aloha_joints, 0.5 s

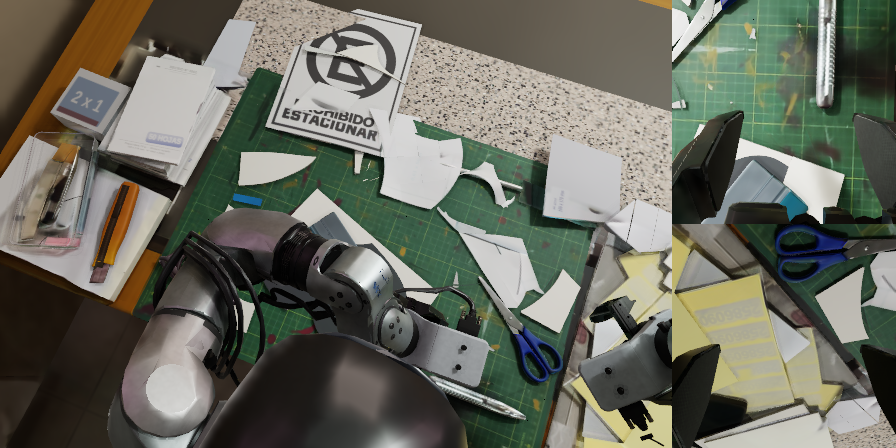R joints -99 -81 96 16 2 -44 68, 272 -246 131, -1 0 -100, 61 79 -1, 81. L joints -72 27 -56 -24 -93 77 32, 174 -66 82, 9 -53 -84, -99 -12 -3, 64. Camera 98 30 718, 26 14 -96, 47 -88 0
[-1.248, 0.468, -0.984, -0.421, -1.630, 1.350, 0.561, 0.78, -1.728, -1.422, 1.667, 0.287, 0.032, -0.770, 1.194, 0.99]

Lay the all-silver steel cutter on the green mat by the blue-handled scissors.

[-1.275, 0.498, -0.964, -0.433, -1.720, 1.344, 0.570, 0.79, -1.727, -1.422, 1.667, 0.287, 0.032, -0.770, 1.194, 1.00]
